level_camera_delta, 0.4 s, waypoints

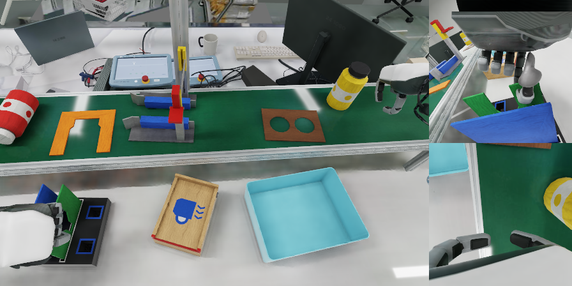R 512 506 496, 0 100 0, -7 0 100, 23, tips -26 100 206, -24 141 209, -33 93 138, -54 91 136, -77 93 132. L -386 673 161, -10 96 27, 99 9 5, 3, tips 4 119 189, 7 138 192, 21 107 130, 41 110 127, 63 116 119. Camera 825, 4 83 56, 100 -5 0

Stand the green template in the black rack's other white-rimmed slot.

R500500500500500500505t500500500i500499500m500500500r500500500 L500501501499500500514t500497502i500504503m500500500l500500500
